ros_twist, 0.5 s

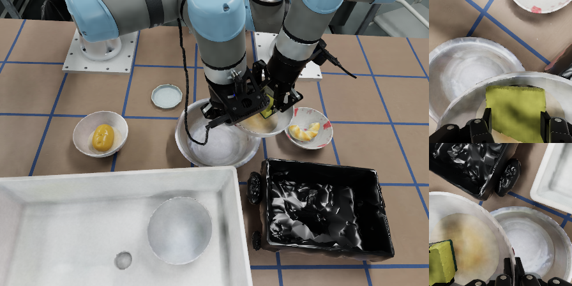R 495 96 270, -10 19 -98, 41 -89 -21, 7. L 441 182 250, 6 -13 -99, 78 62 -3, 47. Camera 870 18 798, -50 6 -86, 1 100 6

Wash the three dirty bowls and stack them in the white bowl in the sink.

right_twist: {linear: {x: 0.000, y: 0.000, z: 0.000}, angular: {x: 0.00, y: 0.00, z: 0.00}}
right_gripper: {position: 0.000}
left_twist: {linear: {x: -0.020, y: 0.010, z: 0.051}, angular: {x: 0.14, y: 0.12, z: 0.01}}
left_gripper: {position: 0.007}
